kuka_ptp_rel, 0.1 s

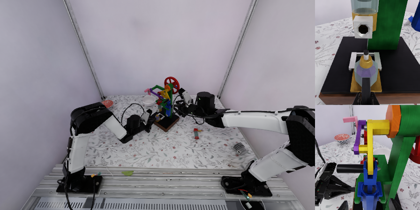R joints 42 86 50 21 -9 -2, 346 -86 239, 65 71 -25, 74 -67 1, 46. L joints -42 123 46 60 -1 0, 377 56 66, 71 -64 -27, -67 -74 0, 10. Camera -176 4 666, 77 2 -64, 1 -100 -2

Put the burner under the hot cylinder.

R: GRIP(47.3)
L: PTP_REL {A1 0.02, A2 0.05, A3 0.20, A4 -0.15, A5 0.02, A6 0.01}
L: GRIP(0.0)
